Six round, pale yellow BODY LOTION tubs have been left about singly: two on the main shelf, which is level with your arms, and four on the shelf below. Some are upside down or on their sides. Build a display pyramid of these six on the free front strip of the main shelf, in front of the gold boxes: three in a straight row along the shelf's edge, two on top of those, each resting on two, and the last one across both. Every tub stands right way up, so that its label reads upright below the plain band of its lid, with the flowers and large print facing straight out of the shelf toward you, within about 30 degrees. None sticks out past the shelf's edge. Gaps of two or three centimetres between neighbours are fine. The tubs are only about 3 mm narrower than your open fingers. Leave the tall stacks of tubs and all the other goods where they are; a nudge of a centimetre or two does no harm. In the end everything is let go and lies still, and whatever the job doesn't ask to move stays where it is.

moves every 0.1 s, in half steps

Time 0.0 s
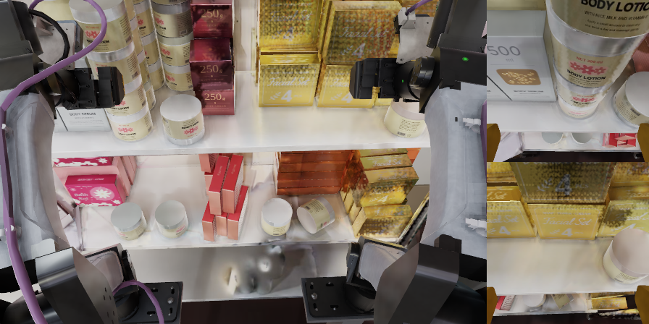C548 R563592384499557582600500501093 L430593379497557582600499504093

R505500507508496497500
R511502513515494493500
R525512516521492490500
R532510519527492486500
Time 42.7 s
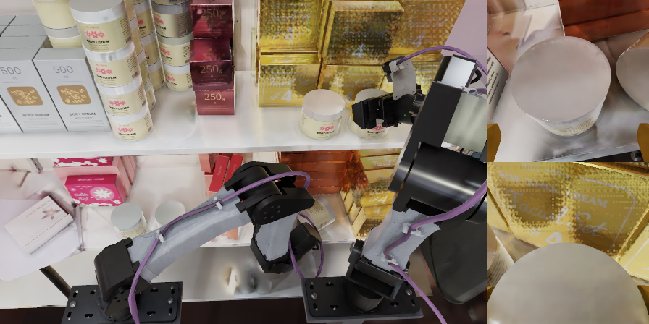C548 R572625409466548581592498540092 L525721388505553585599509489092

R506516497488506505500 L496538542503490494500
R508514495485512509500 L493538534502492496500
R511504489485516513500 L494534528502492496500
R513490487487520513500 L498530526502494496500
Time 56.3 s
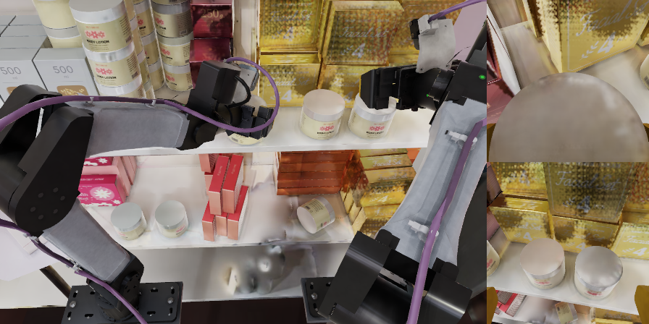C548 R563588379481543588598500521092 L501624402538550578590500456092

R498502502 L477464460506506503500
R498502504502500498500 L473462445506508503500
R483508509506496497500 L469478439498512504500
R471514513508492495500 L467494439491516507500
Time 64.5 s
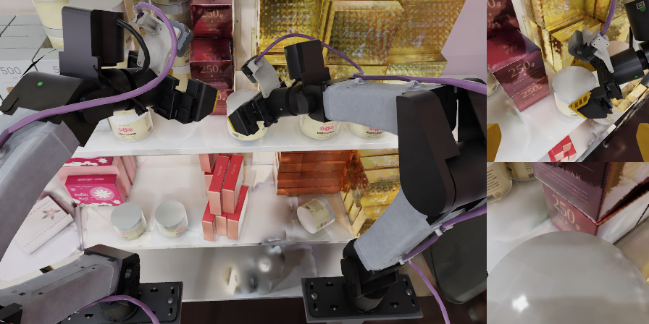C548 R500624403432553551561502579090 L477588375556542571579499439092

R547370512521536510490
R559378511519544510490
R567382510517548510490
R577384511517552510490
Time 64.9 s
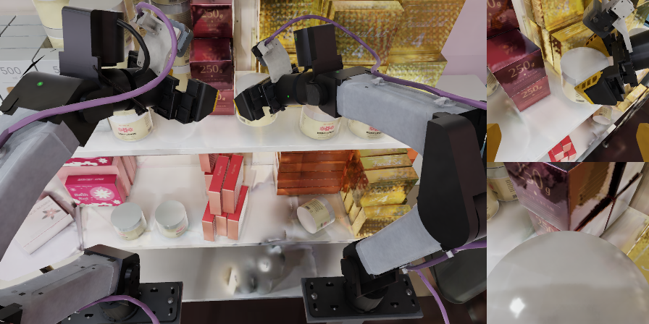C548 R506612403442551563574500567090 L477588375556542571579499439092

R585386510519556510490
R592386508521558512490
R596390506521558512490
R600394507521558510490
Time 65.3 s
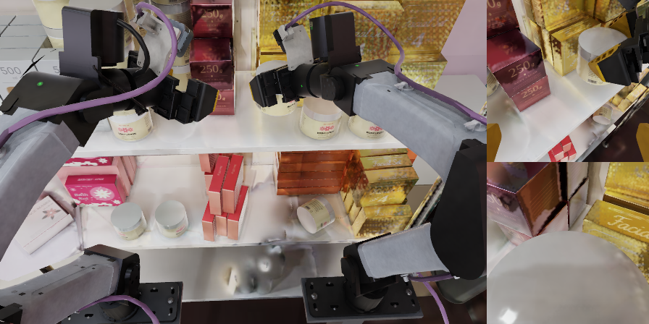C548 R517605403457550575587501549090 L477588375556542571579499439092

R604400507521558510490
R606406503521558508490
R610412502521560508490
R610414502521560508490
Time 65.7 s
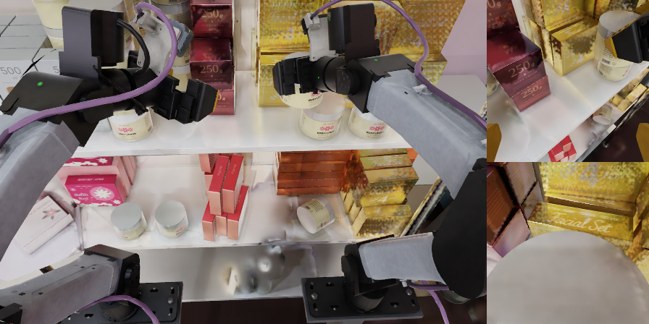C548 R531601403477551583596501526090 L477588375556542571579499439092

R612418504522560506490
R614422504520560504490
R614426504520560504490
R612428502520560502490
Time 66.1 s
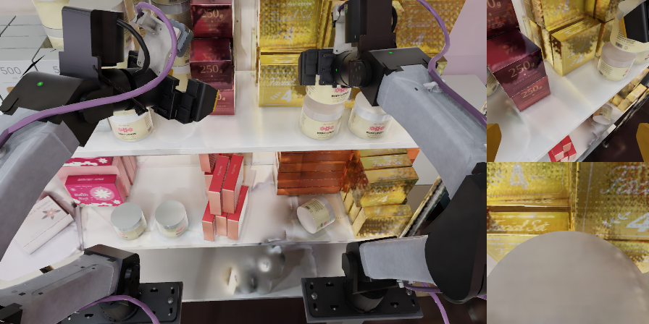C548 R543599404496552585600501505090 L477588375556542571579499439092

R604434507522554502490
R595438512524550502490
R570454526528536500490
R549466536530526501490
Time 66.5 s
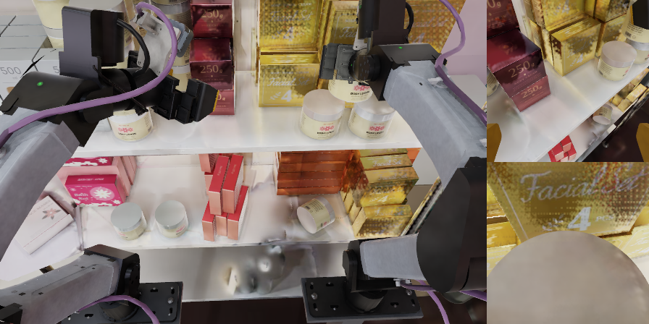C548 R556598405513552584599500484090 L477588375556542571579499439092

R529478537530516501490
R521494532528514500490
R518506520520512500490
R519502512516512499490
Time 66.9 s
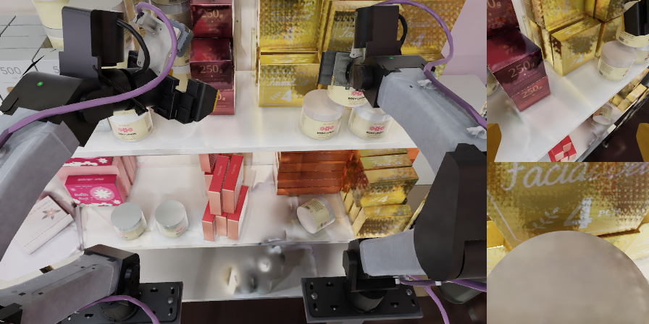C548 R557605408514553584599500483090 L477588375556542571579499439092

R519492508516512499490
R519476510518512500490
R519478508518512500490
R517480508516512499490
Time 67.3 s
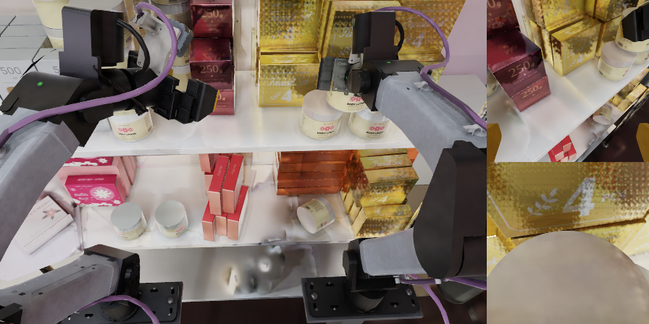C548 R557608408514554583599500483090 L477588375556542571579499439092

R518484506514512499490
R518486506514512499490
R518490504512510499490
R518494502510510499490
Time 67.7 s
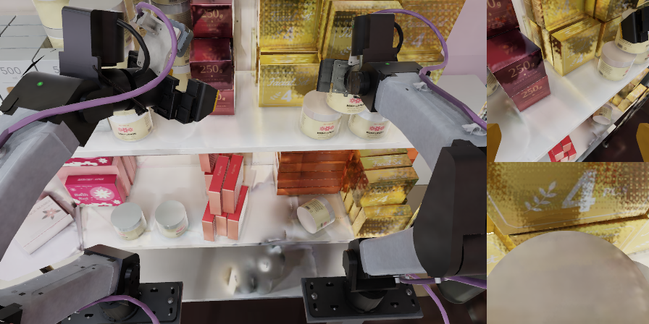C548 R557609408514555582598500483090 L477588375556542571579499439092

R518496502510510497490
R518496502510510497490
R518496500508510499490
R518496500508510499490
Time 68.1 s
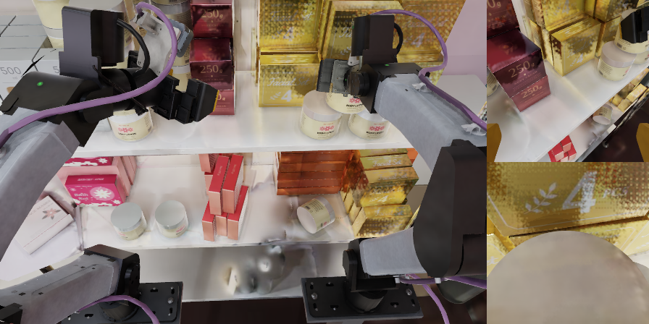C548 R557609408514554583598500483090 L477588375556542571579499439092

R518496498508510499490
R518496498508510499490
R516494497506510499490
R516494495504510498490
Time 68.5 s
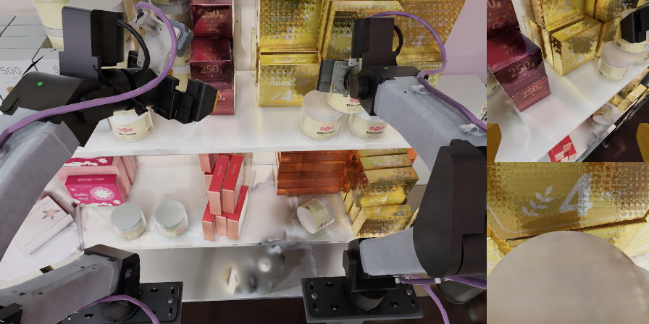C548 R557609409516552584598500481090 L477588375556542571579499439092

R513494493502508498490
R510496495502506498490
R507496495
R502494496
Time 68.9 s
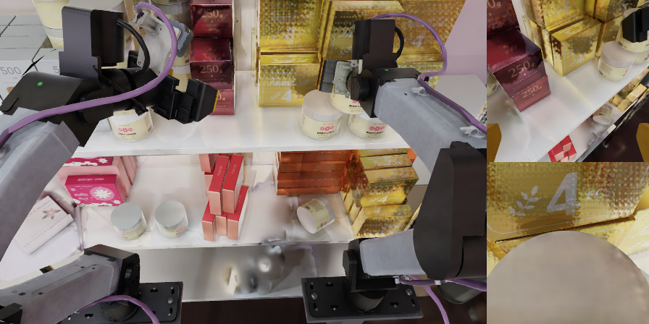C548 R559609408519551584598500478090 L477588375556542571579499439092

R498494498
R498494500
R496494500
R496496500
R496496500
R496496502
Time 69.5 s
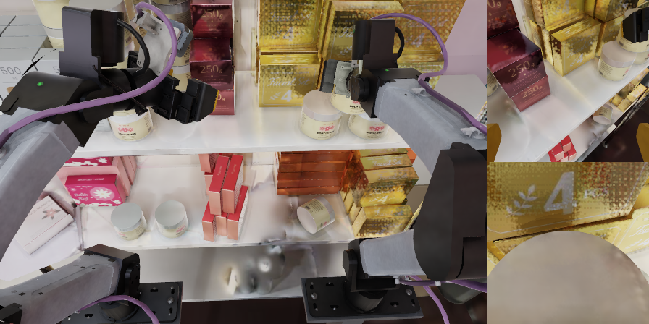C548 R559609408520551583597500477090 L477588375556542571579499439092

R496496502
R496496502
R498496502
R498496502
R498496502
R496496502
R498496502
R498496502
R500496502500498500514
R498496502
R498496502
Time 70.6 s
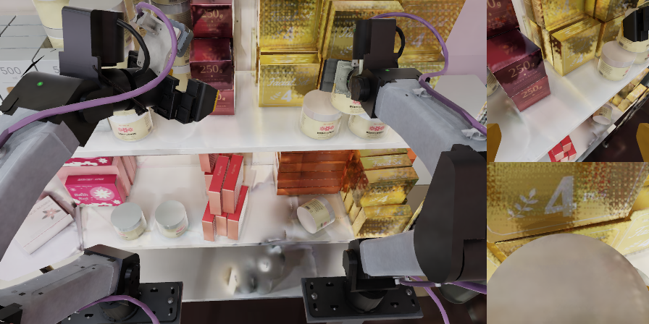C548 R559608408520550584597500477092 L477588375556542571579499439092

hold
R498510502
R498514502
R496516500490496499500
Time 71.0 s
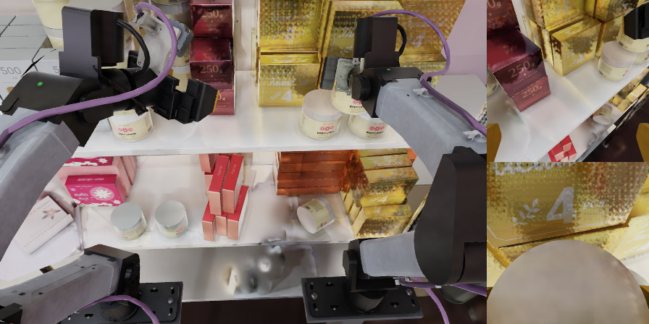C548 R559606408520549585597500477092 L477588375556542571579499439092

R494520495486496497500
R495508492488494495500
R493498487492494495500
R493490469497494494500
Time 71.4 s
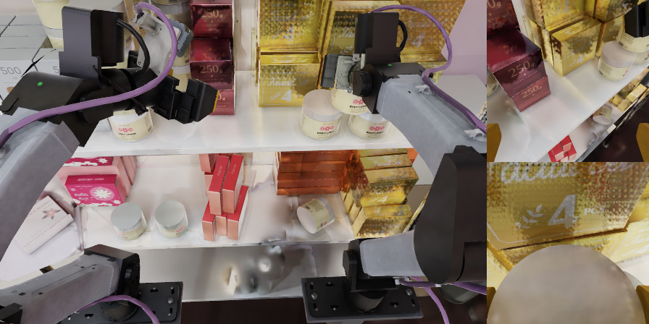C548 R559605408520550585598498479092 L477588375556542571579499439092

R490484453503494494500 L500500498
R486492427501498492500 L495502493498500502500
R482514410495500492500 L491502489
R488544427485504493500 L493504489
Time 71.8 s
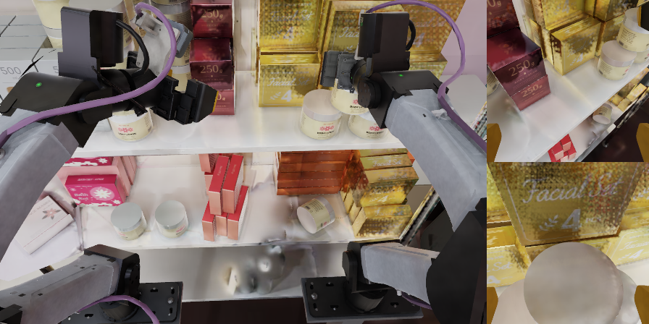C548 R556597399517542589598497483092 L477588374555542572579499439092

R486570431477506490500 L485502491
R478578432471508487500 L478504494498498502500
R472578429473508488500 L476504494
R472576435475510488500 L481504490498500500500
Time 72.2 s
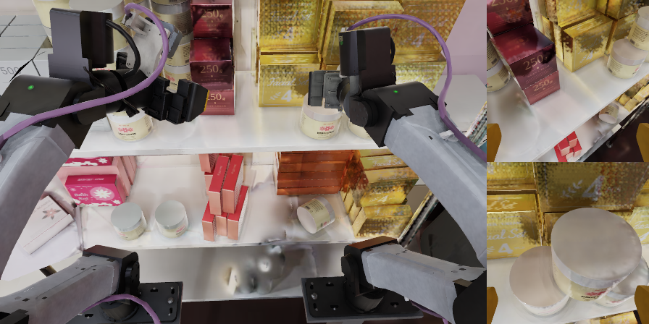C548 R548601391515547587599491488092 L472588375551543574583500444092

R471584441475510488500 L483502490498502500500
R468588449475508486500 L485500491498502500500
R466590457477508486500 L483502490496502500500
R465592465479510486500 L485502491496502498500
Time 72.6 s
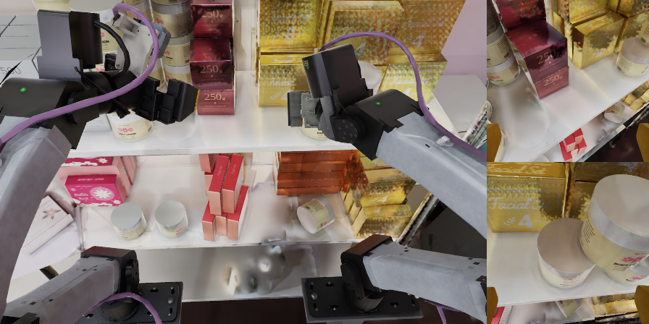C548 R538608385512552585599487493092 L468589375547544576585500448092

R463590469481508488500 L485498491498502498500
R462592473485508489500 L487496491500502498500
R460588476489508491500 L489496491500502498500
R460580478493508493500 L489496491
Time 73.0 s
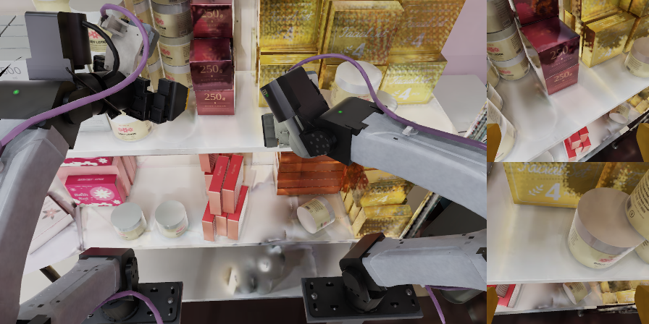C548 R527619382511558581599484499092 L463589375544544579587500451092

R457576482495510493500 L489498493498502498500
R455574484496510496500 L489498493
R455572484496508496500 L493496491500504498500
R457570484498508496500 L493494491500502498500
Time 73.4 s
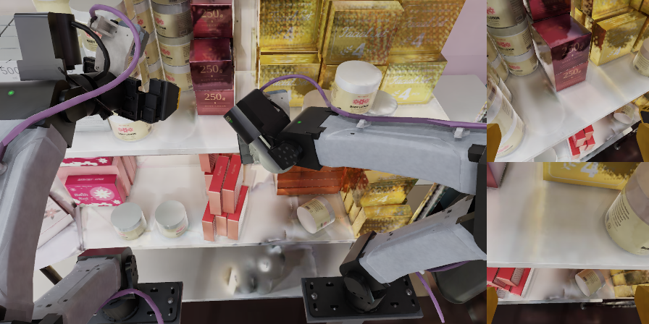C548 R515628381509561579599483502092 L459589375541544580589499455092

R455568484498508498500 L493494491
R455566484498508498500 L493494491500502498500
R457566484498508498500 L491494493
R457564484500506498500 L495494492500504498500
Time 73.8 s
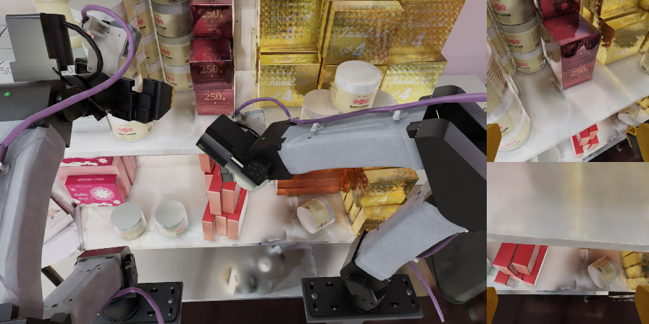C548 R506639378508565576598482505092 L456589375538544581591499458092

R455558486500506498500 L495494492500504498500
R455560488500506498500 L497494492500504498500
R455562488500506498500 L495492492500504498500
R461566487500506498500 L495492492500504498500
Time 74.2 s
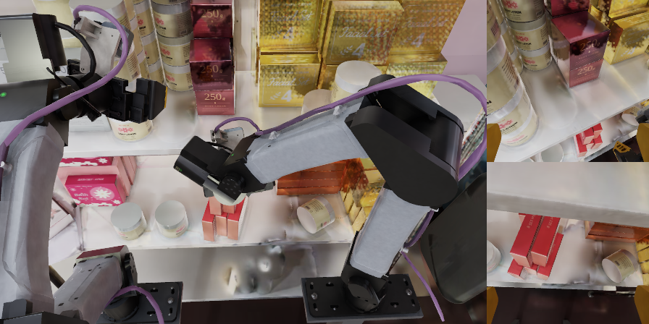C548 R496649376507568573598482507092 L453589375535544583592499461092

R463570485498506496500 L495492492500504496500
R463572485498506496500 L497494492500504496500
R463572485498504496500 L497494492500504496500
R463576483496504496500 L499494492500504498500
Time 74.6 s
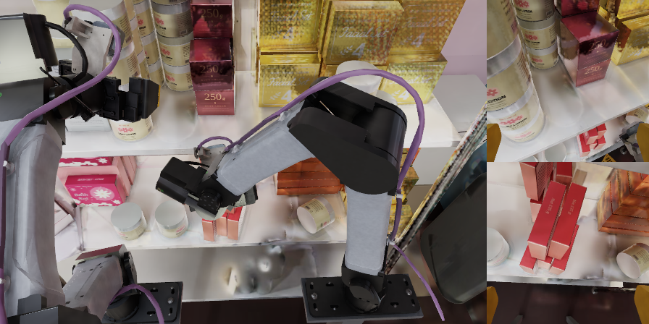C548 R487660374507569572598482508092 L450589375532544584593499465092

R465580485496504496500 L497494492500504498500
R465582485496504496500 L497494492500504498500
R469586487494502495500 L495494493502504498500
R471586489495502493500 L497494494502504496500
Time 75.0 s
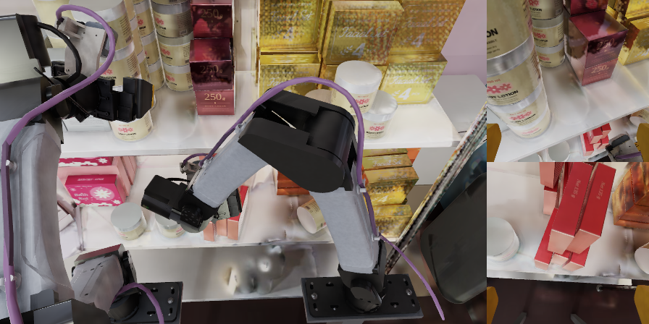C548 R479671374506571570598482509092 L447589375529544585595499468092

R473586492495502493500 L497494494500504496500
R470588495495502493500 L497496494500504496500
R472590496495500492500 L497496494500504498500
R476590498495500492500 L497496494500504498500
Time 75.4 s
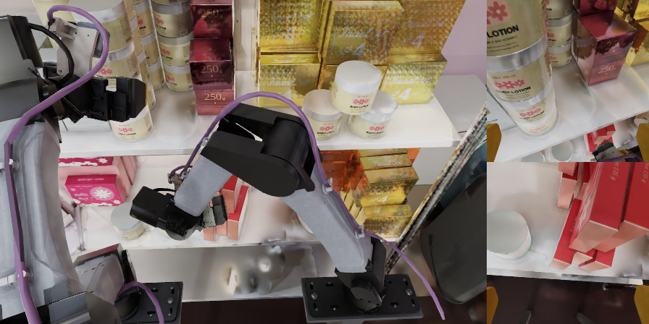C548 R471681375505572569598483510092 L445589375527544586596499470092

R476590496495500492500 L497496494500504496500
R474590496497500492500 L497496494500504496500
R474590496497498492500 L497494494500504496500
R472588494499498492500 L497496494500504496500
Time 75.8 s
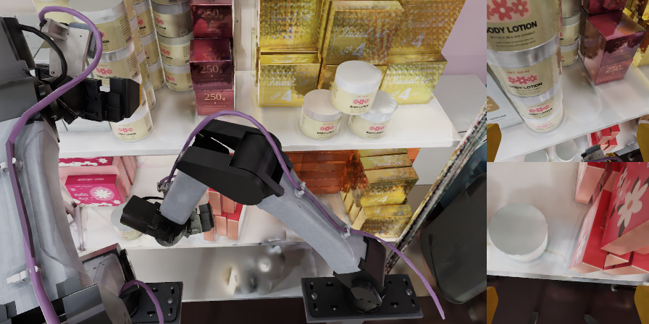C548 R463692377503573568598485511092 L442589375524544587596500474092

R471588491503498494500 L497496494500504496500
R471584491505500494500 L497496494500504496500
R473584484505498494500 L497494494500504496500
R479578482505500492500 L497494494500502496500
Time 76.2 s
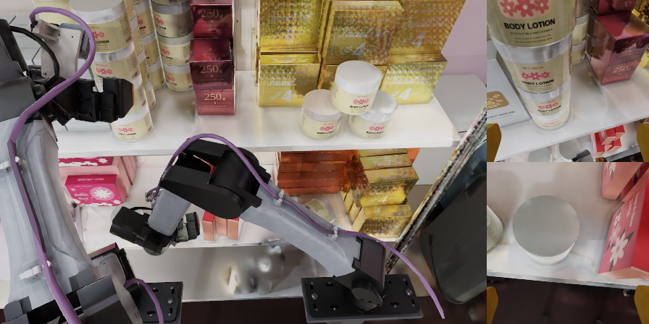C548 R451704378498572569598489514092 L438588374520543588597500478092

R490572481507500493500 L499492494
R499566484507502493500 L500494496502504498500
R511560489505504490500 L502494496
R517554493505506490500 L504494498502504498500
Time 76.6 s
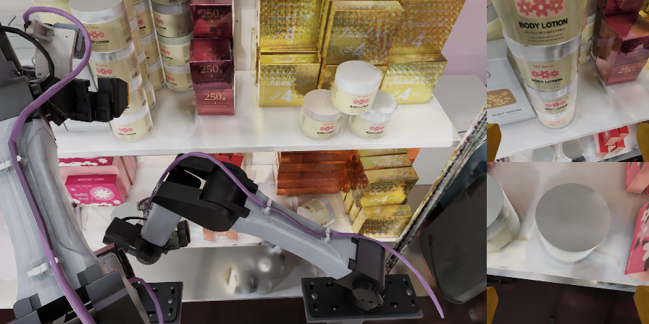C548 R444710377495571570598492516092 L436588374518543589598501480092

R525544494505506490500 L504494498
R530540497505508488500 L506494499502506498500
R534538501505508488500 L506496499502506498500
R534540505505510488500 L508494499502506498500
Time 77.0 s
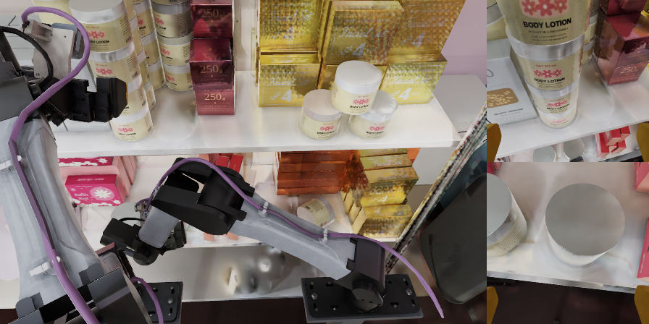C548 R442712378493571570599494515092 L436588374517543589598501481092

R539540508505510488500 L508494499502506498500
R541542508505510488500 L508496501500506498500
R541542508505510486500 L508494501
R544538506505510486500 L506494499
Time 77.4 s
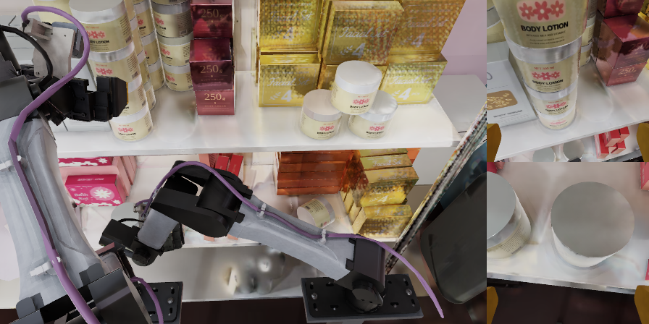C548 R440714379492570571599496515092 L436587374518542589598501479092

R546534506503510486500 L504498498
R552532505503510484500 L502504500
R552532505503510484500 L500506500
R550532502503510484500 L500506502
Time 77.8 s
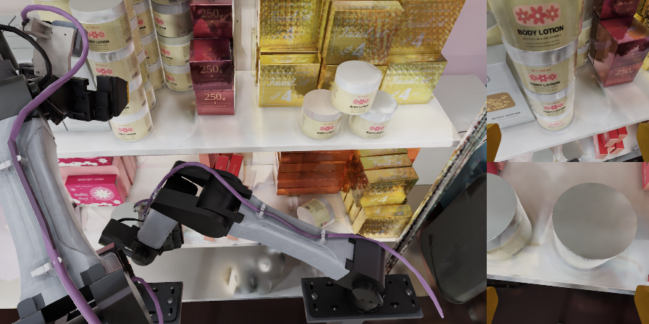C548 R440714379492570571599496515092 L437587373520542589598501478092

R550532500503510484500 L500504502
R546530500503508486500
R536520499503506488500
R524508500501504492500
